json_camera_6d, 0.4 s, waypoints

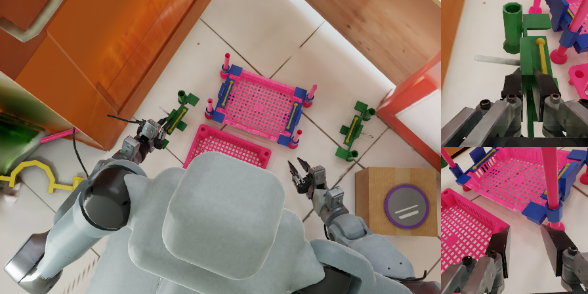R 227 45 1680, -39 -62 68, 92 -30 25, 32. L -161 -86 1716, 48 -57 67, 83 55 -13, 10. Camera 1792, 0 -16 -99
{"right": {"position": [0.227, 0.045, 1.680], "rotation": [-0.048, -0.721, -0.692, 0.919, -0.304, 0.253], "gripper": 0.032}, "left": {"position": [-0.161, -0.086, 1.716], "rotation": [0.293, -0.616, -0.731, 0.826, 0.548, -0.131], "gripper": 0.010}}

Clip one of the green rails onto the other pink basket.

{"right": {"position": [0.173, 0.084, 1.704], "rotation": [0.213, -0.891, -0.401, 0.950, 0.093, 0.298], "gripper": 0.032}, "left": {"position": [-0.085, -0.178, 1.611], "rotation": [0.222, -0.643, -0.733, 0.910, 0.407, -0.082], "gripper": 0.000}}
